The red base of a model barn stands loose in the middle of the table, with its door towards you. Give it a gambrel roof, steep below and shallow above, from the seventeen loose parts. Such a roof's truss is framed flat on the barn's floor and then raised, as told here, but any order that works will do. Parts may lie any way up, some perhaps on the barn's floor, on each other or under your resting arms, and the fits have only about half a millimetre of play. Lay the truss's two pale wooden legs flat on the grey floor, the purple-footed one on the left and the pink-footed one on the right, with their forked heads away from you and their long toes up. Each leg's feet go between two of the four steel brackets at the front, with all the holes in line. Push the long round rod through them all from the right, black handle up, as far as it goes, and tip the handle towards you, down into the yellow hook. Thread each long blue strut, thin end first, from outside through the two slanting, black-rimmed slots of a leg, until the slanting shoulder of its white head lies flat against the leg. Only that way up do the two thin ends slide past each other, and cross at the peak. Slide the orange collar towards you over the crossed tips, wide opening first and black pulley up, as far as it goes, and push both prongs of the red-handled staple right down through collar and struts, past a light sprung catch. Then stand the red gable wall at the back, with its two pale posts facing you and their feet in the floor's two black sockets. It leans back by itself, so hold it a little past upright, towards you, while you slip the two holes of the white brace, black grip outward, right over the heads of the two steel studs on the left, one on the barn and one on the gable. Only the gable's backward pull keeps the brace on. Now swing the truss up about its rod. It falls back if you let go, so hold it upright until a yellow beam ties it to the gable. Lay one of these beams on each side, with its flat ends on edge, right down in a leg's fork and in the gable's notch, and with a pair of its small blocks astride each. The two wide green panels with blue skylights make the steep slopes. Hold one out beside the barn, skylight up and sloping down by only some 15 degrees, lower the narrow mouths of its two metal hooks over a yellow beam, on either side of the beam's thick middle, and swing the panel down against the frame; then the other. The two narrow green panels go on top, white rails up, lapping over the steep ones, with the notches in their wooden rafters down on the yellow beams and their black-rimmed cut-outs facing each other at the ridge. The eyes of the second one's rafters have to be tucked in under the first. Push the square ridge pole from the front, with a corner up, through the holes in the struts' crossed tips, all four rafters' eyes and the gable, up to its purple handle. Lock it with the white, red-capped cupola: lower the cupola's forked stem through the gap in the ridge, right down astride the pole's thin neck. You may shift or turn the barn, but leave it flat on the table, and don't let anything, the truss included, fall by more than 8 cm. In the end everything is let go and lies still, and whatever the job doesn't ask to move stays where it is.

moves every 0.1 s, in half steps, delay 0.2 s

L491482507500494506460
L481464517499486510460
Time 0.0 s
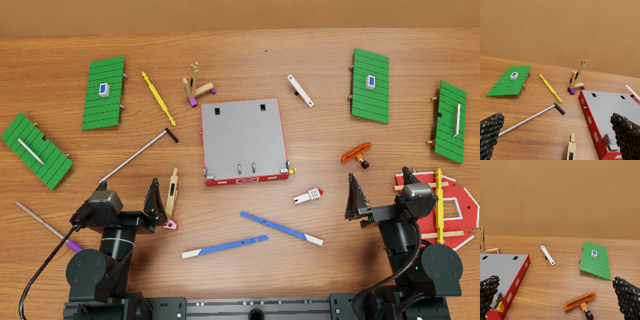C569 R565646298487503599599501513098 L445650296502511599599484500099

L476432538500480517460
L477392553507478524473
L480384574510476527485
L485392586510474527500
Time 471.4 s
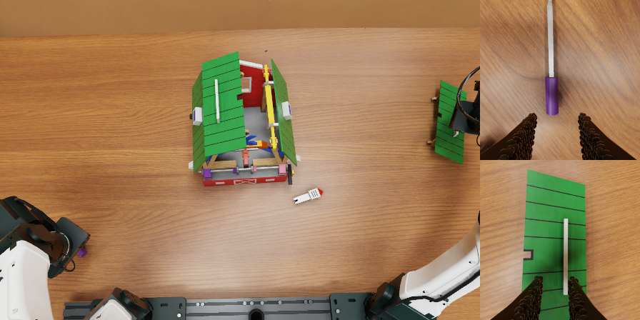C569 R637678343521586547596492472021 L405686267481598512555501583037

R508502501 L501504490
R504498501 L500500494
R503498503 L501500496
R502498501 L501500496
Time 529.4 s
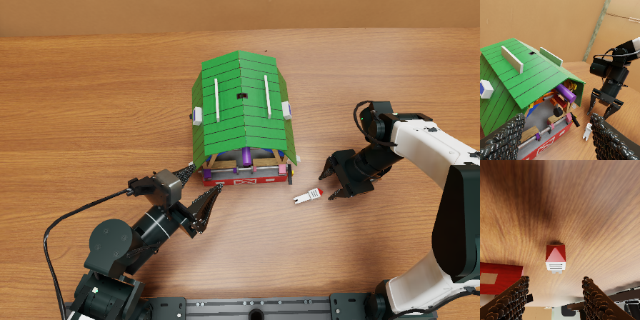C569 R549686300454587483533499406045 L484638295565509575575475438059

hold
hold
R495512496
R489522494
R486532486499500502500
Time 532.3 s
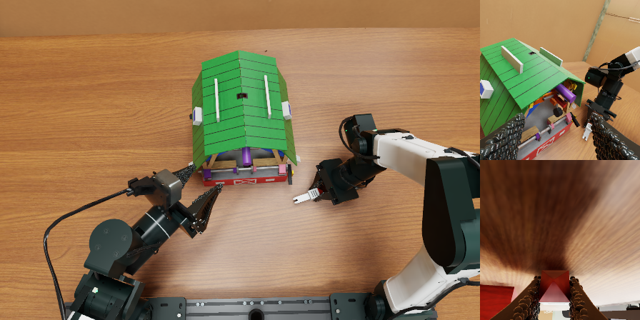C569 R544695299453587485532501405021 L484638295565509575575475438059

R500500500500500500489
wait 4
R510480497503498499490
R515458493505498498490
R527436497512492491490
R538420511524486487490
R546424533535478478490
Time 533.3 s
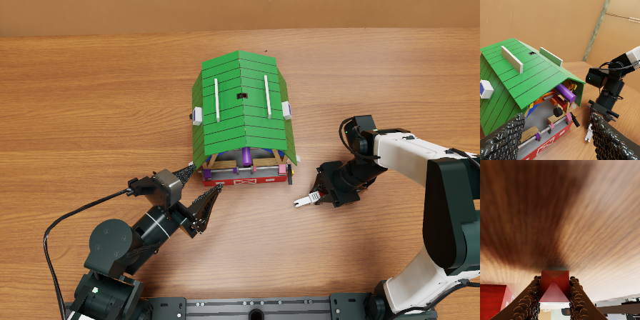C569 R545692295454587481533497406021 L484638295565509575575475438059

R547430553543470473490
R545432560545468469490
R541430563545468469490
R534424567545468467490
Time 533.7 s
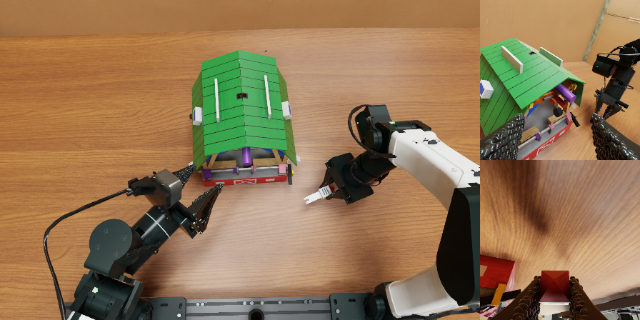C569 R550682299464592489543506410021 L484638295565509575575475438059

R529418569545466467490
R517412567545466467490
R510408567545466467490
R505404563545466467490
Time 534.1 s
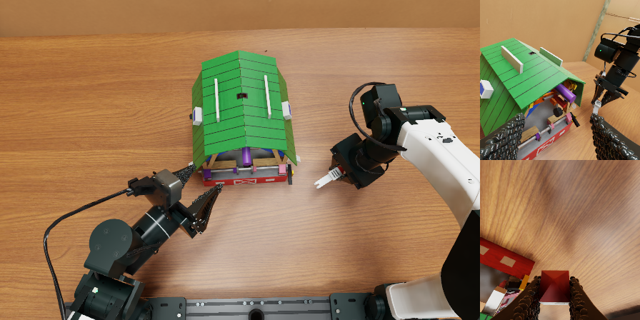C569 R553673309477597503557516419021 L484638295565509575575475438059

R501400562547466468490
R498398561547466470490
R494394559547466470490
R489394555547468468490
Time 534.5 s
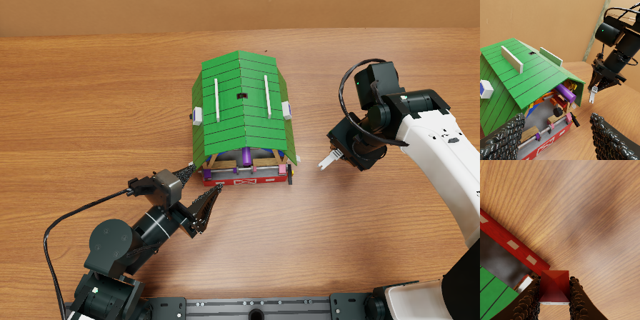C569 R552662318487597519572522434021 L484638295565509575575475438059

R486392552547468468490
R480388552549470469490
R477384553549470469490
R470384549550472467490
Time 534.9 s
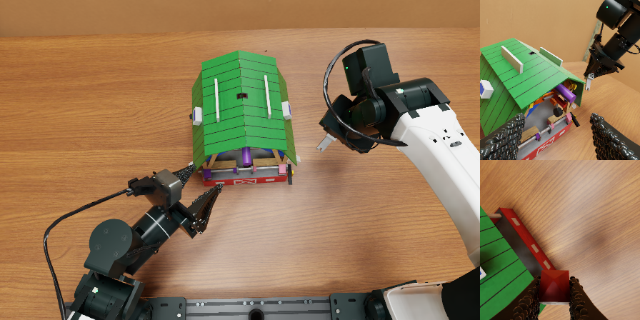C569 R548652325495594535584523452022 L484638295565509575575475438059

R466382548550474467490
R462380542550476467490
R456378540550478467490
R446378534550480467490
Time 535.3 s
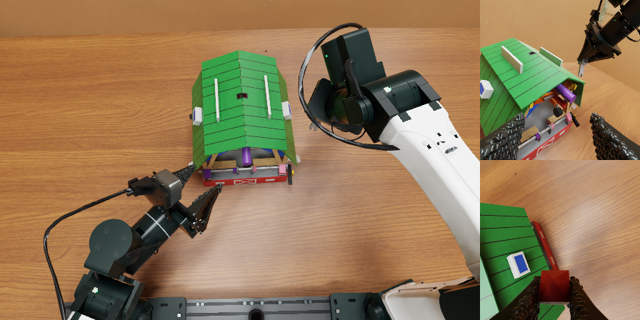C569 R540639332499585553594519470022 L484638295565509575575475438059

R439382529550480467490
R437400522545484469490
R440420515538486471490
R444432510535490474490
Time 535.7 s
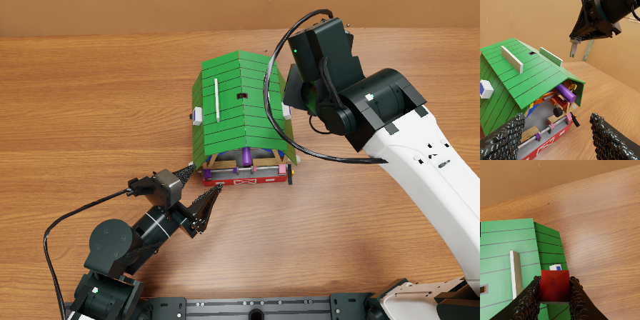C569 R527624336500570571599512488022 L484638295565509575575475438059

R442438503533490478490
R437442497532488482490
R433446491529488483490
R459456496522494486490
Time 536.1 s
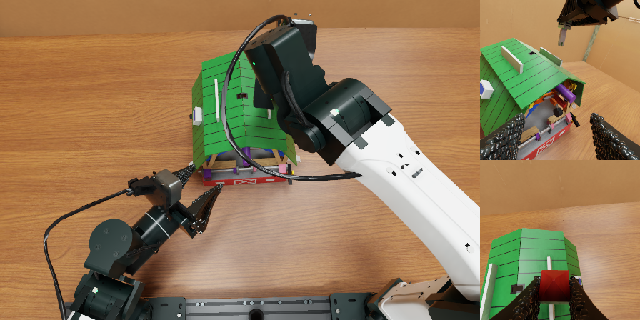C569 R512618335497559581600503501022 L484638295565509575575475438059

R464472500519496490490
R467482503517498495490
R466488501515496495490
R476504502510498495490
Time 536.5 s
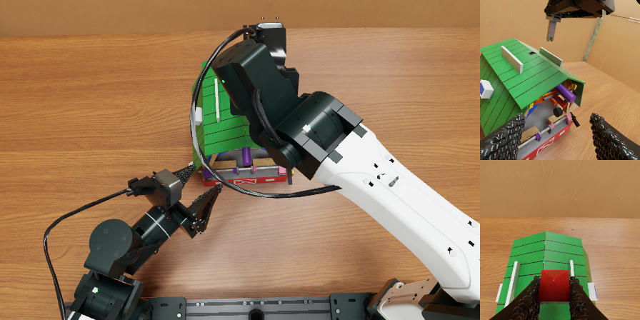C569 R505617335495553584600500506022 L484638295565509575575475438059

R489516507506500494490
R495522507504502495490
R498514506502502494490
R498508506504504495490
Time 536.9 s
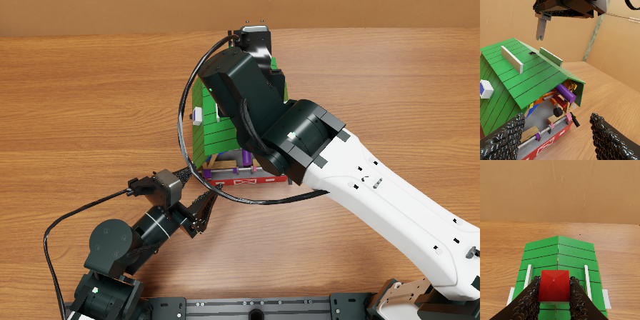C569 R501619335493551586600501508022 L484638295565509575575475438059

R498506506506504496490
R497508508505502498490
R498510506504502495490
R495510507504502495490
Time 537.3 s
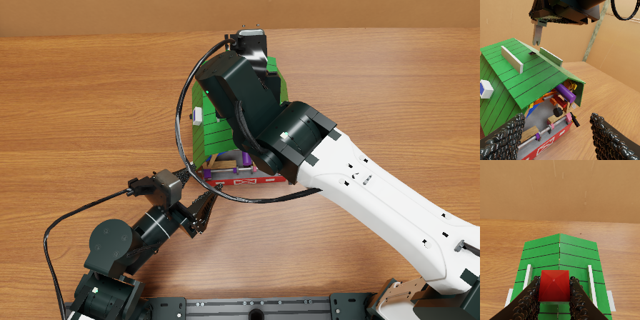C569 R500621336493551586600501508022 L484638295565509575575475438059

R498506506504502495490
R501502503504502495490
R502498501503502497490
R502494501505502498490
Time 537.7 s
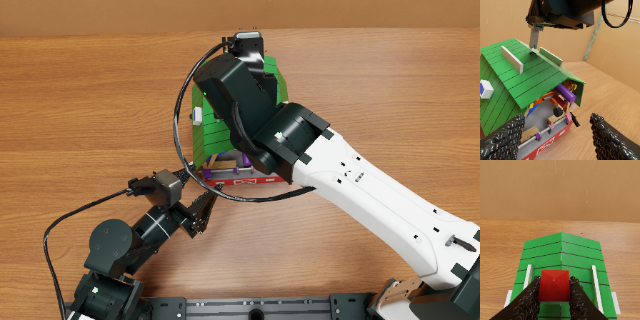C569 R499623337493551585600500508022 L484638295565509575575475438059

R502494501505502498490
R504494499503502497490
R504494499
R503494499
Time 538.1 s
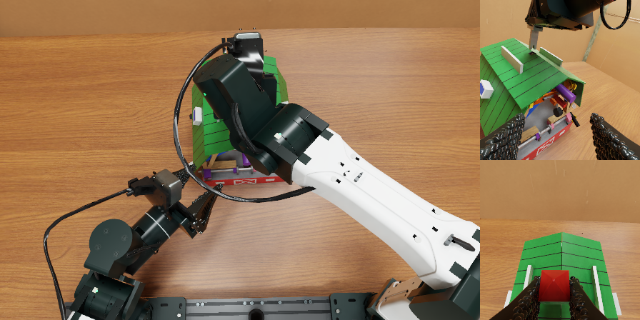C569 R499623337493551586600500508022 L484638295565509575575475438059

R503494499
R501496498
R500496500
hold
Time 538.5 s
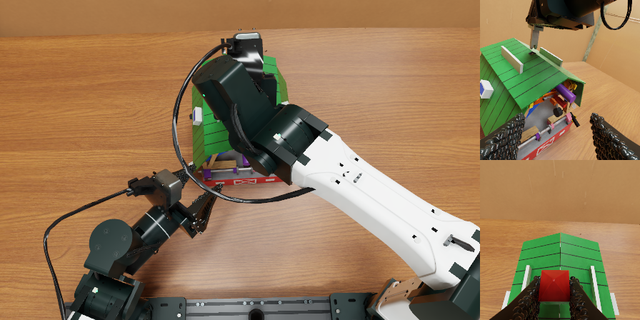C569 R500623337494550586600499507022 L484638295565509575575475438059

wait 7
R503498499
R503496499501502503490
R506498502
R508500503503504503490
R508500503
R510502501
R511506500
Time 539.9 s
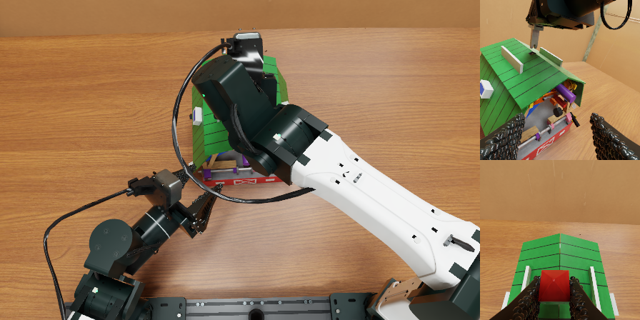C569 R500623337494549587600499507022 L484638295565509575575475438059

R511506500
R511504500
R511504500
R511504500
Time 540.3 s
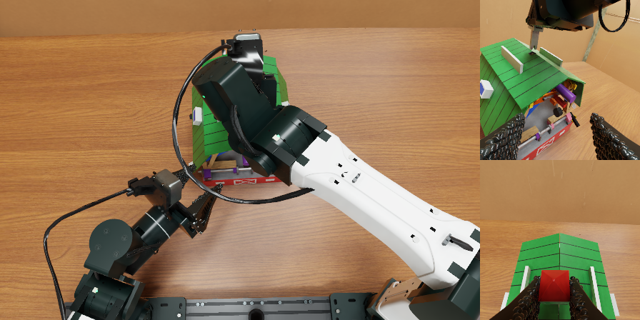C569 R500624337495550587600499507022 L484638295565509575575475438059

R511502500
R510498501
R510498501
R510498501
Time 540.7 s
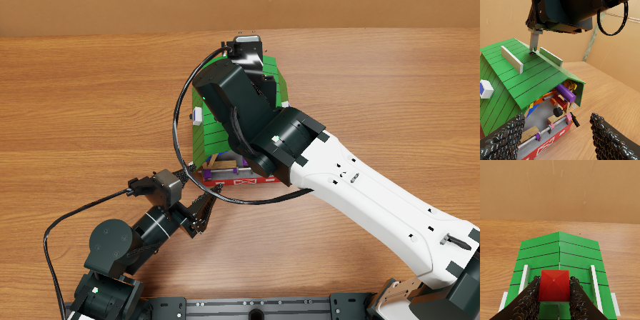C569 R500625337495550587600499507022 L484638295565509575575475438059

R511496500
R507492498
R505488498
R504490499
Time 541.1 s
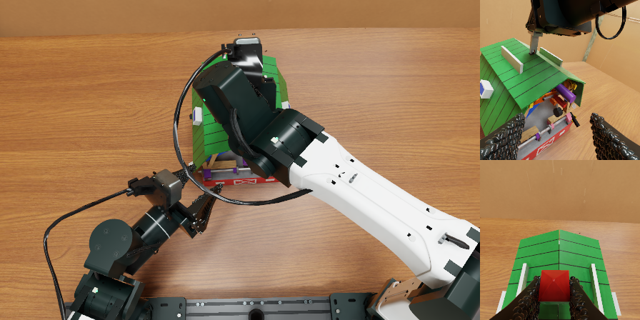C569 R500626337495550586600498507022 L484638295565509575575475438059

R503492499
hold
hold
hold
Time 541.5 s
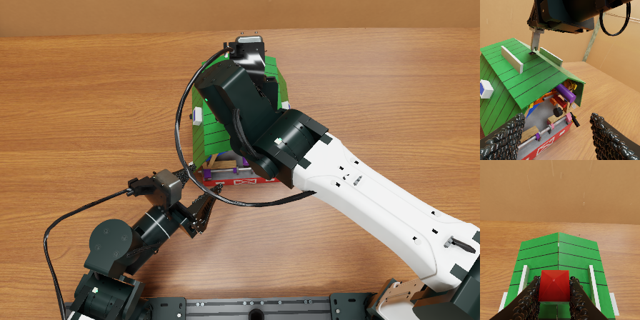C569 R500624337495549587600499506022 L484638295565509575575475438059

R500504500
R500506500499500502490
R500508500
R500506500
R499504502
R499502502
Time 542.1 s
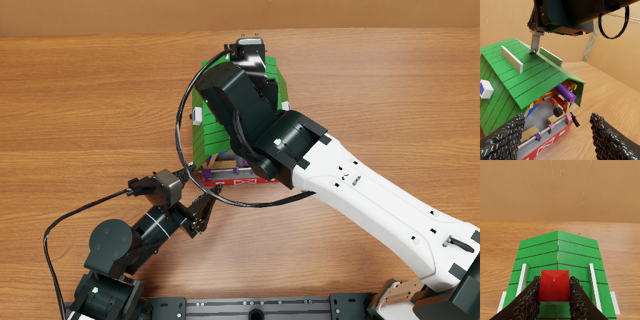C569 R500625337495549587600500506022 L484638295565509575575475438059

R499502502
R500504500497500501490
R500504500
R499506502
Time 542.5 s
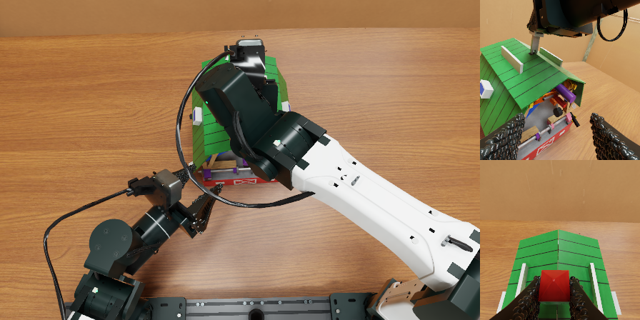C569 R500626337495549587600500506022 L484638295565509575575475438059

R499506502
R500508500
R500512500
R499514502
R499514502
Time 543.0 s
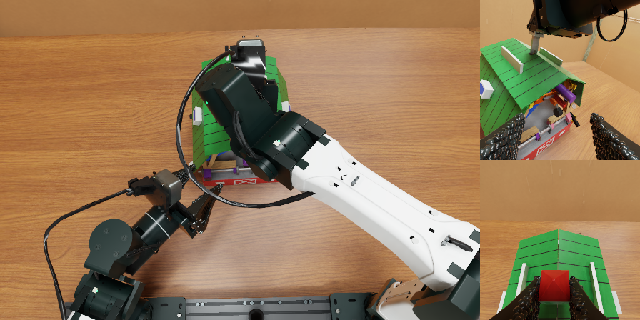C569 R501627337495550587600500505022 L484638295565509575575475438059

R499516502
R499518502
R499516502
R499516502
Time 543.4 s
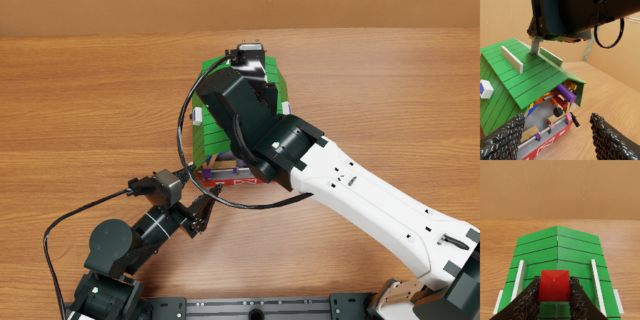C569 R501629337495550587600500505022 L484638295565509575575475438059

R499516502
R497516501
R497516501
R497514501
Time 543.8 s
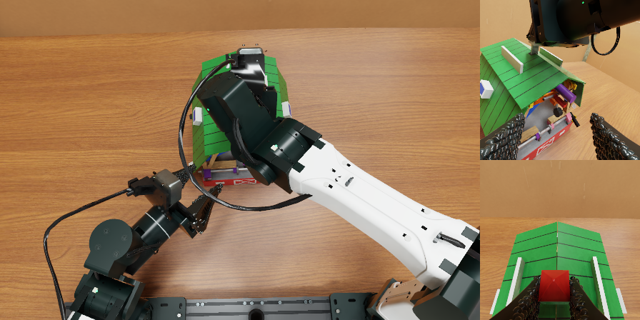C569 R501631337495550587600500505022 L484638295565509575575475438059

R497512501
R499512504
R497514501
R497514501
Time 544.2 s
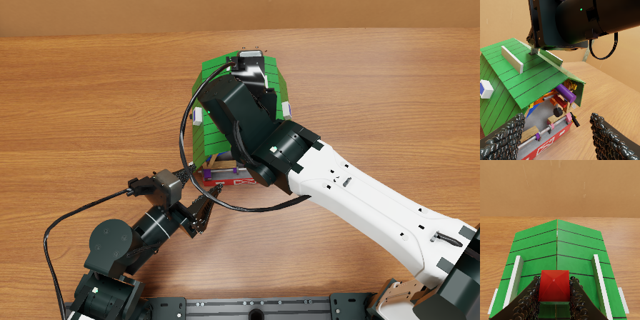C569 R501632337495549587600500505022 L484638295565509575575475438059

R497514501
R497514501
R497514501
R497514501
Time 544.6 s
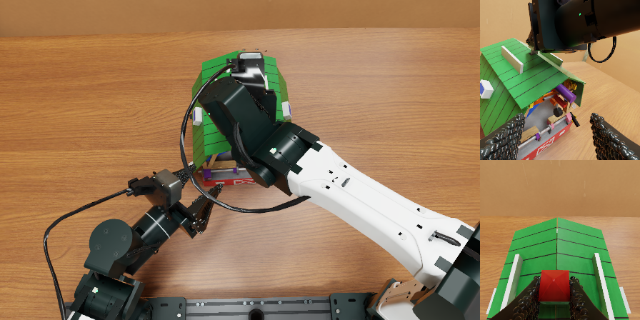C569 R501633337495549587600501505022 L484638295565509575575475438059

R497514501
R497514501
R497514501
R497514501496498499490
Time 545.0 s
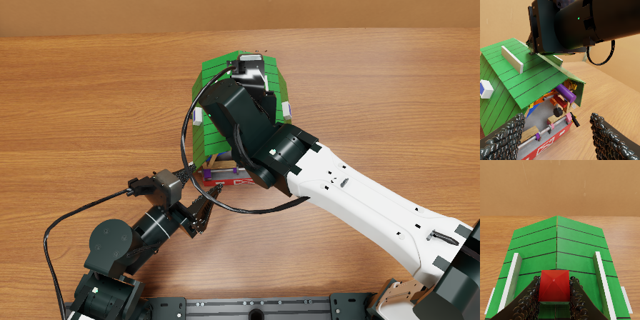C569 R501634337495549587600501505022 L484638295565509575575475438059

R497516501
R497516501
R496518501497496497490
R496520501495496496490
R496520501495496496490
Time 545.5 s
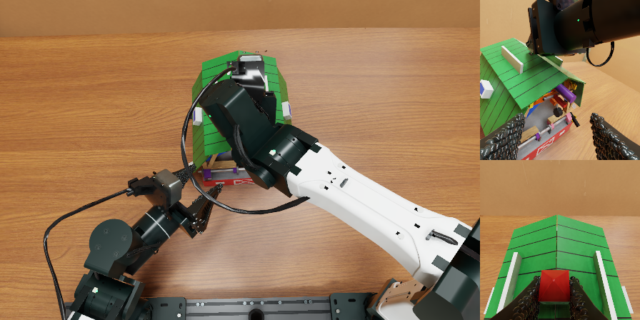C569 R501635337495549587600501505022 L484638295565509575575475438059

R496520501495496496490
R496522501495496496490
R496522501495496496490
R496522501495496496490
R496522501495496496490
R496522501495496496490
R496522501495496496490
R496522501495496496490
R496520501495496496490
R497520501495496496490
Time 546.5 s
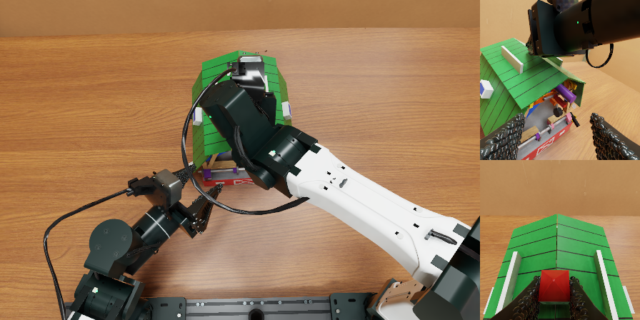C569 R501635337495549587600501506022 L484638295565509575575475438059

R497520501495498496490
R499518502495498496490
R499508502498500499490
R501498503500500500490
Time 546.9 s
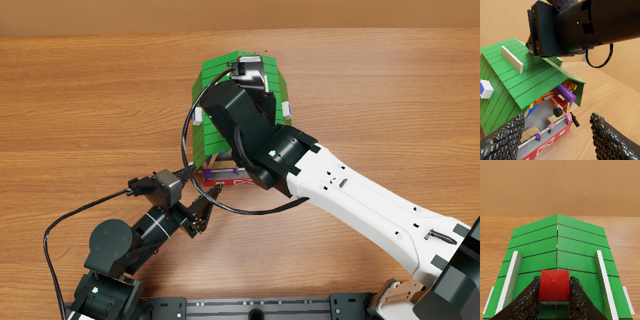C569 R501635337495549587600500506022 L484638295565509575575475438059

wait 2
R501500503500500500523
R501498503500500500523
R501496503502502501515
R501490503
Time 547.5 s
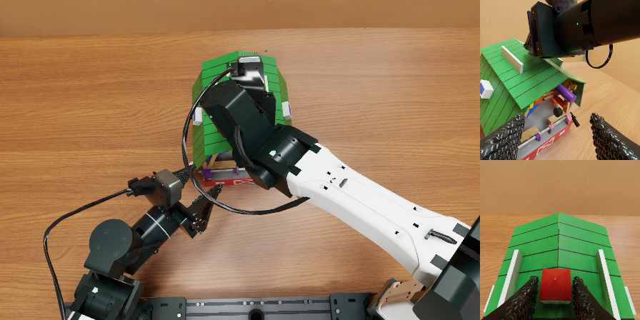C569 R500636337493550586600501507043 L484638295565509575575475438059

R501490503
R501490503
R501482485
R502472469
R503462455503504503500
R501446443506504506500
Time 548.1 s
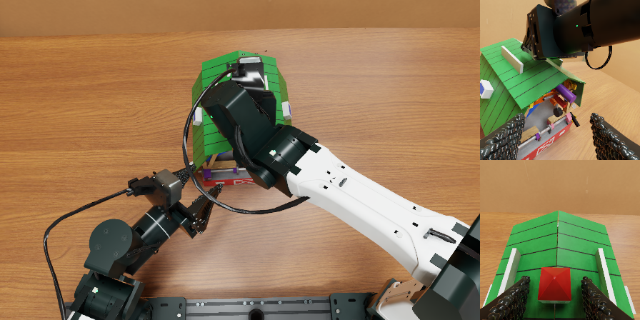C569 R501637336495551586600498507043 L484638295565509575575475438060

R502434441509504512500
R505436449511504512500
R506446458509504512500
R506460466507504509500
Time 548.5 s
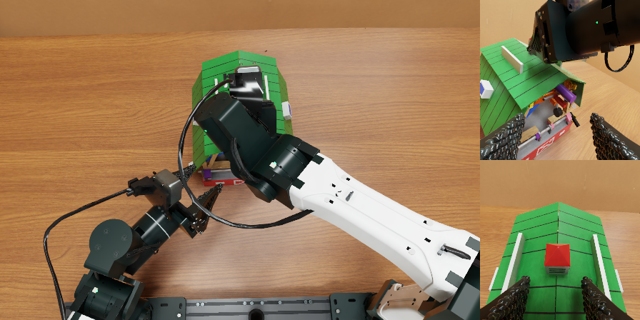C569 R501632329495551586600498507043 L484638295565509575575475438060

R504466470506502508500
R504468470504502506500
R505468468504502506500
R502464469504500508500
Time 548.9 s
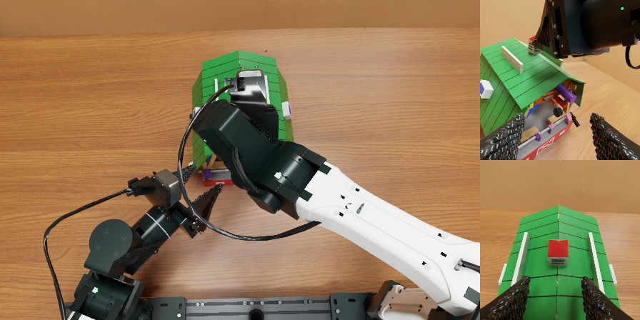C569 R501631326496551586600497506043 L484638295565509575575475438060

R504460470506500508500
R503460473506500508500
R501462479507502509500
R502468484506502508500
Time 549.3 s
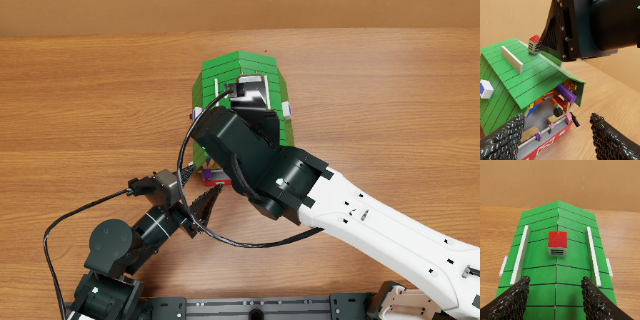C569 R501630323496552585600496507043 L484638295565509575575475438060

R503468486506502508500
R502468488506502508500
R502466488507502511500
R501470490506500508500
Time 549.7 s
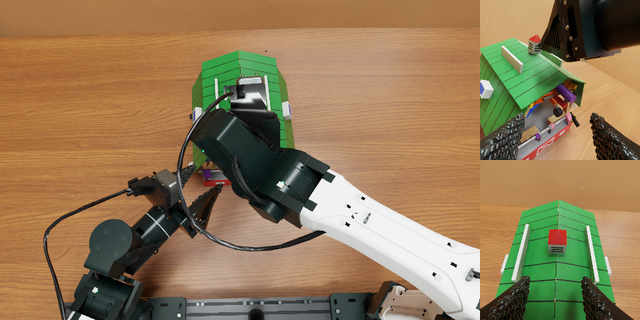C569 R502630322496552585600496507043 L484638295565509575575475438060

R502478494504500506500
R499492497
hold
hold
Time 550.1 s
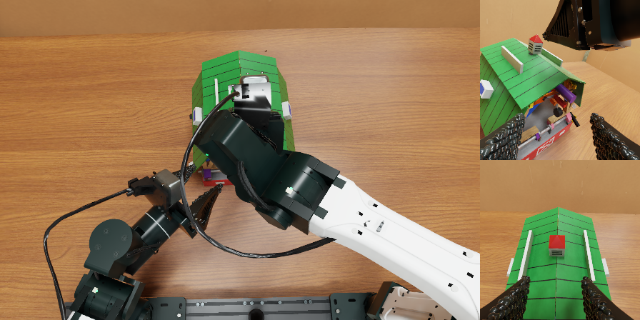C569 R502626321494549587600500506043 L484638295565509575575475438060

hold
hold
hold
hold
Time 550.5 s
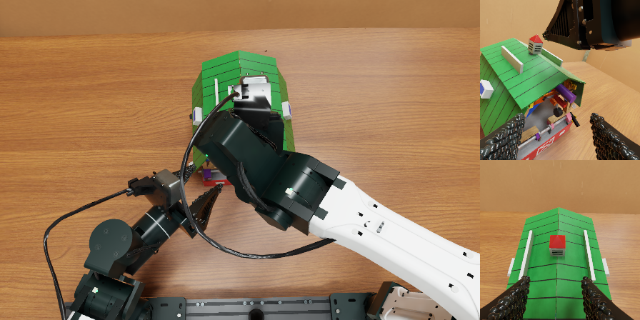C569 R502626321494549587600500507043 L484638295565509575575475438060

hold
hold
hold
hold
